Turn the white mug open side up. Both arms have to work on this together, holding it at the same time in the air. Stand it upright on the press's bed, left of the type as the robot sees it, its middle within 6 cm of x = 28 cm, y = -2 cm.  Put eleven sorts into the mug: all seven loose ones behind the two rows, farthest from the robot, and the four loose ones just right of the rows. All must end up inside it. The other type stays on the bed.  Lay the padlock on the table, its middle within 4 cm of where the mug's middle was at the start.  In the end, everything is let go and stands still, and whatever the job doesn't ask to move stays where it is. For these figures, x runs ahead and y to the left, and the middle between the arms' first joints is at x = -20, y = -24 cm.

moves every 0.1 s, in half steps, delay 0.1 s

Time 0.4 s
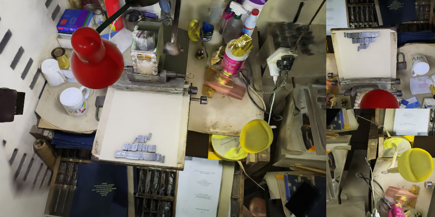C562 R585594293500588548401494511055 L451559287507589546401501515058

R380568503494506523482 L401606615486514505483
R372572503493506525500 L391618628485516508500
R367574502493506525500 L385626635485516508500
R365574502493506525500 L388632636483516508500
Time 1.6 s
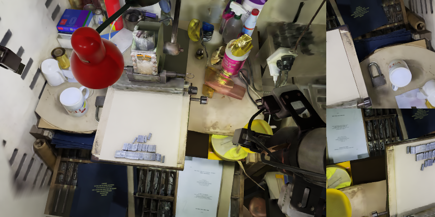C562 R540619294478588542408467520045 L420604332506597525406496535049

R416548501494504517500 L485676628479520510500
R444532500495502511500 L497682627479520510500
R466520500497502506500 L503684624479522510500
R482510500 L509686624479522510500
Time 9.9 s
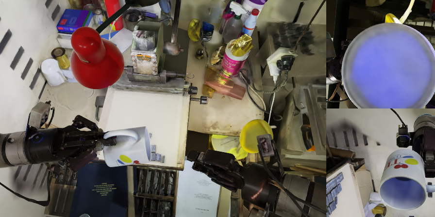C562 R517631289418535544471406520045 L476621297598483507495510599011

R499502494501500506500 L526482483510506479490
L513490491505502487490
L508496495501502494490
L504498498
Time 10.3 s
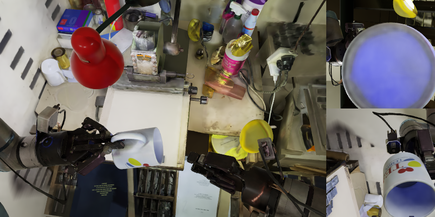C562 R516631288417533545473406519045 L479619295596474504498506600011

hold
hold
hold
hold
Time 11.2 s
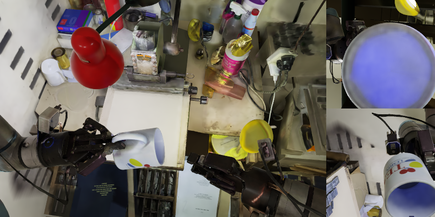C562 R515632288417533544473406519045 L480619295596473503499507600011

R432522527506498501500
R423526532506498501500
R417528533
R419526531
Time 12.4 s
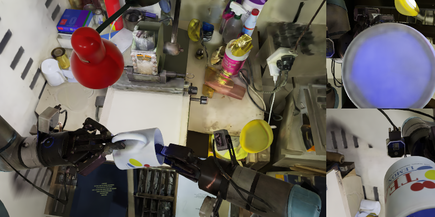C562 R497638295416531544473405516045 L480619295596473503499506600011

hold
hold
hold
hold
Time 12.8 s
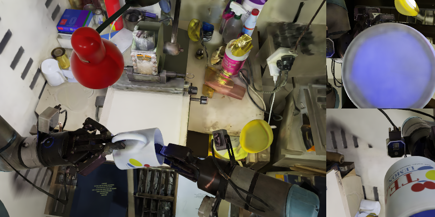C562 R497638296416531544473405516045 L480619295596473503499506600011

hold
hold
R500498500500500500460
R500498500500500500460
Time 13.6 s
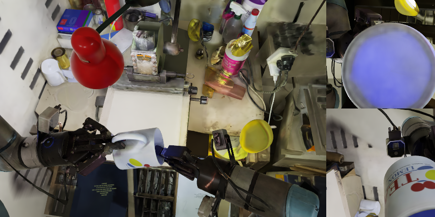C562 R496638296416531544473405516009 L480619295596473503498506600011

R500500500500500500492
R500500500500500500492
R500500500500500500492
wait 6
R502500500501500494492 L498502498501500494490
R504498500501500488492 L496502498501500490490
R506492501501500474492 L490506499501500476490
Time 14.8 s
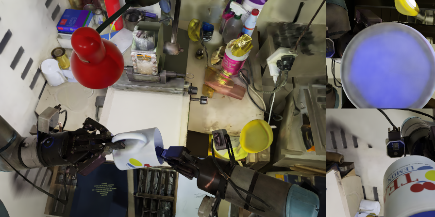C562 R497638295416533544471406516009 L479619294596471503499506600011

R510488501502500464492 L486510499500498464490
R512484501501500452492 L484514500501498452490
R514480501502500443492 L482518498502500443490
R514476499502500438492 L482520498502500439490
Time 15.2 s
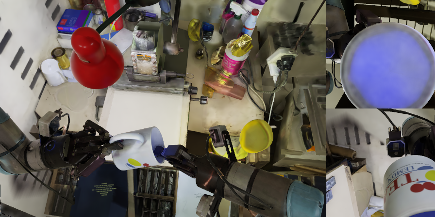C562 R498636296424547544455412516009 L477620294589455503500506600011

R512474499503500437492 L482524498502500438490
R510472497504500439491 L484524500502500439490
R510472497504500441491 L486526501500498442490
R508476497503500451491 L488522501501498452490
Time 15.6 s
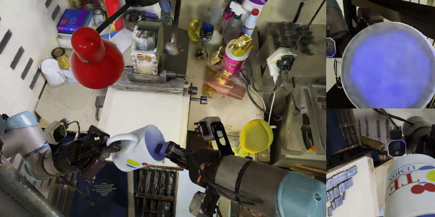C562 R499634296437563545436425515009 L475622294577436502501505600011

R506480497502498460491 L492520503500498462490
R504486498501498474491 L494514503499498474490
R502490498500498484491 L498510502500498484490
R500494498501500492491 L498506504499500492490
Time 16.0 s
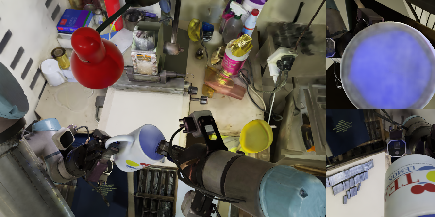C562 R499632296447572545425436515009 L474625294565424502502504600011

R500496500 L500504502
hold
hold
hold
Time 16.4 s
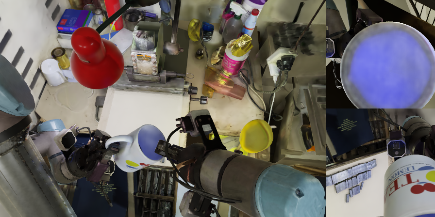C562 R499632296448572546424437515009 L474625294565424502502504600011

hold
L500500502500500500538
L500500502500500500538
L500500502500498500538
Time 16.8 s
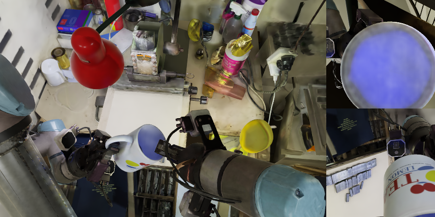C562 R499631296448572546424437515009 L474625294564424502502504600011

L500500502500498500538
L500500500500498500535
L500500500500500500518
hold
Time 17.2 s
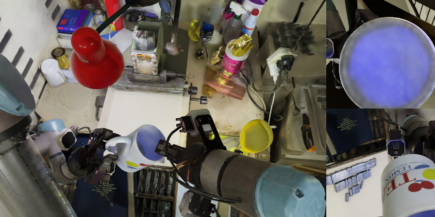C562 R499631296448572546424437515009 L474625294564424502501504600049

hold
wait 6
L488512499
L476522501
L450546499
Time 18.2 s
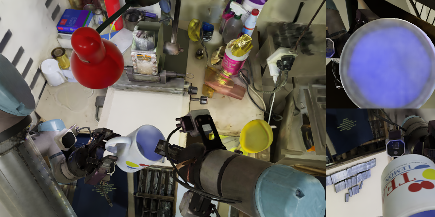C562 R499631296448572546424436515009 L473626294564423502502504600049

L428566500
L458584478500512516500
L494598458501526530500
L534604436506544556500
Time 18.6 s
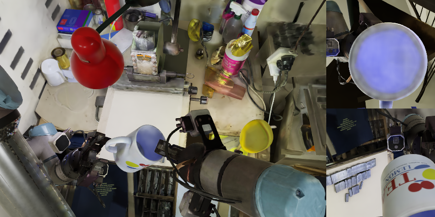C562 R499631296448572546424436515009 L468635292568427499506504600049

L562606423512556577500
L555596426523564600500
L537586434532568615500
L499558456538566629500
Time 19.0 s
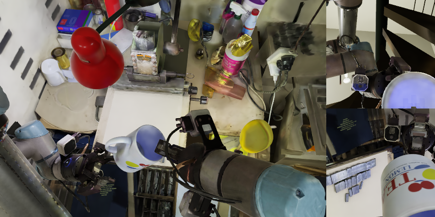C562 R499631296448572546424436515009 L475646282586457473531503595049

L465532473543562638500
R505514506501498490492 L435498495539550647500
R507526513502496480492 L412472509538540651500
R507552527506494461492 L400440521530522656500
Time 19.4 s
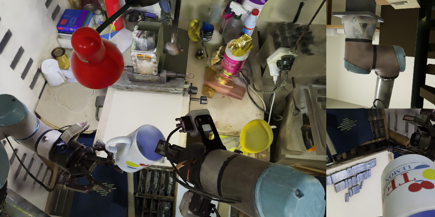C562 R500633296451574546422439514009 L469648280584516449550512586049

R506574540508490445492 L390418530526506656500
R484590554511488432492 L390394540522482655500
R464600564512488426492 L390378546520462653500
R421600573512488426492 L397366557519440643500
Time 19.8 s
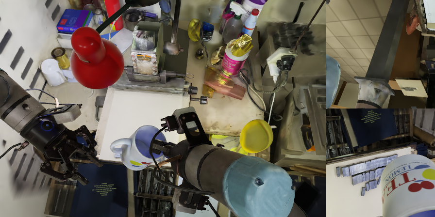C562 R498643302469582547409460508009 L455638284557568454533533588049

R386598580513488428492 L402358565522422636500
R366588586510490439492 L412356578525404620500
R359582593509490447492 L419356589530390610500
R370572600504494457492 L428358602536378591500
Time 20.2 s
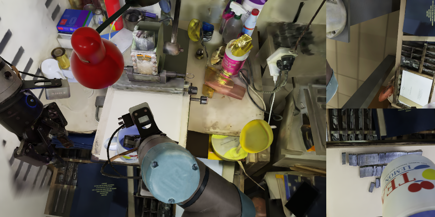C562 R486652311487586550401483504009 L445624291528592473489531594049

R380564605500496466492 L433360614540370578500
R399556607498498476492 L439364627547364561500
R413548608494500483492 L440366637552360551500
R435538591495500488492 L441368651558358534500
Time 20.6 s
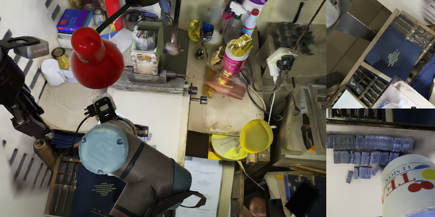C562 R472659324498587550400497502009 L437608305504600498435504576049

R451530573495500492492 L442372661565356523500
R469520548495500494492 L448384654564368513500
R483512528 L453394644561380508500
R492506515 L463416612549408505500
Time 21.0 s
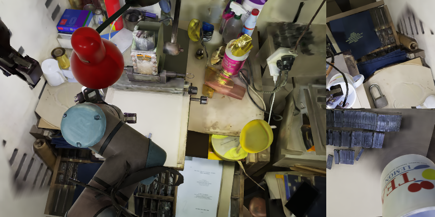C562 R466663332501588548400500502009 L430592326486596523404481520049

R497504506 L471436586536430502500
R498502502 L482458556524456501500
L489476533514474501500
L496486519508486501500
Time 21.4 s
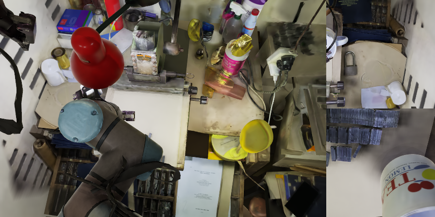C562 R466663333501588548400500502009 L427586334479593531402479495049

L499494508504494500500
L500496504
hold
hold
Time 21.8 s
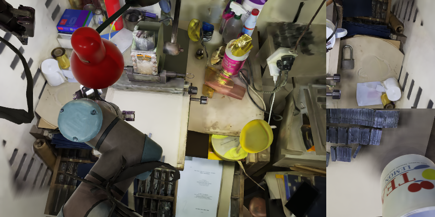C562 R466663333501588548400500502009 L427585335478592532402479493049

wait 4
R500512502504500504492
R500524502507500507492
R500534502507500507492
R500540502507500507492
R498538502505500506492
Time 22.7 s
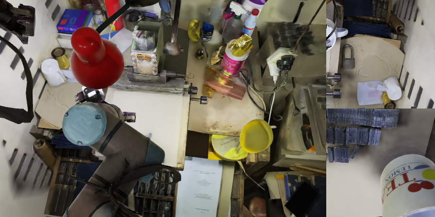C562 R466666333499587550400498502009 L427585335478592532402480493049

R498534502
R498524500
R500516500
R500510500502500500521
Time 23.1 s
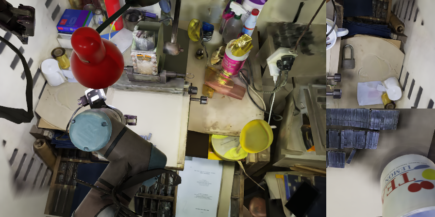C562 R466669333498586551400496502009 L427585335478592532402480493049

R500504500502500500521
R500502500500500500521
R500502500500500500521
R500502500500500500517
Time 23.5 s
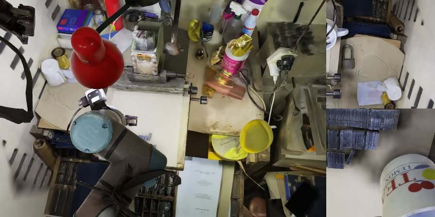C562 R466670333498586551400496502029 L427585335478592532402479493049

hold
hold
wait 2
R500484496 L500516504500500500472
R499470494 L501532508500500498472
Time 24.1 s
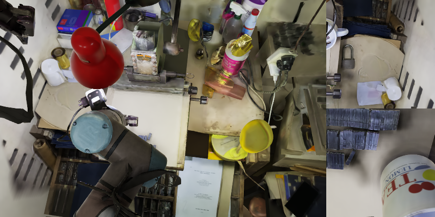C562 R466670333498586551400496502030 L427585335478592532402479493049

R499442490498500502500 L500574522500502496472
R499416486 L500614534499502492490
R534424478502500504500 L501656546499502490479
R569438471504502502500 L500686554499504488494
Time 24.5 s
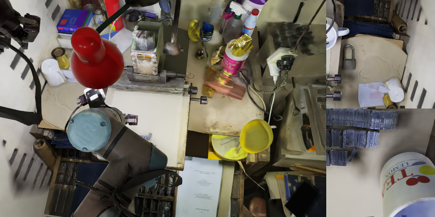C562 R467662331497586551400495502030 L427598339481593532402482494020

R607462465500504498500 L500704558501504486500
R635484462492506497500 L500714560500504484500
R637496464473512495500 L500720560500504484500
R627504465455514495500 L500722560498504484500
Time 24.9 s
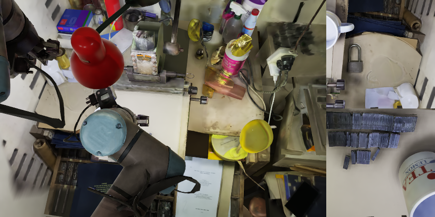C562 R481660327499588548400497505030 L426623346487594532401488495020

R601506469451514495500 L502724560498504484500
R576504476451514497500 L502724560498504484500
R547498485466510500500 L502724562498504484500
R527496491478508500500 L502724562500504484500
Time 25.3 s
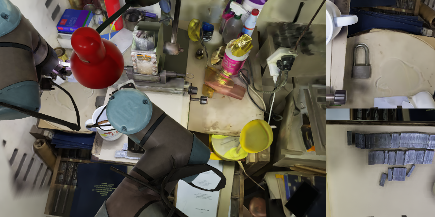C562 R491661324503595530401500511030 L427649354494595531400494497020

R514496497488504501500 L500722560501504486500
R508496497494502501500 L500718558501504486500
R504498500 L501698552499504486500
L501676546499504488500
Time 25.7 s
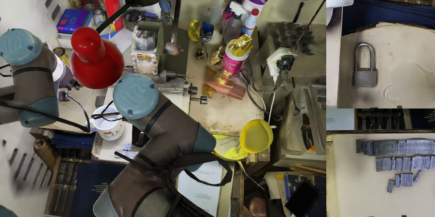C562 R492661324503596527401500512030 L426672360499595532400500498020

L502638536499502490500
L501604528499502492500
L502568518
L501540510
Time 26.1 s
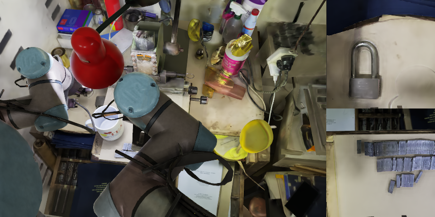C562 R492660324503596526401500512030 L427688364503595531400504499020

L501520506
L500510504
L500504504
hold
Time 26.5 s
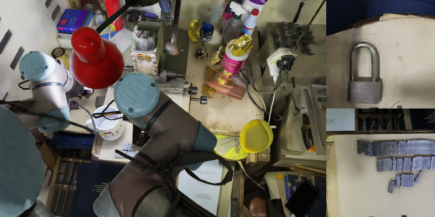C562 R492660324503596526401500512030 L427691365504595531400504499020

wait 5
L500512496496502496500
L497524494489504491500
L501556490474510481500
L505582487461514470500
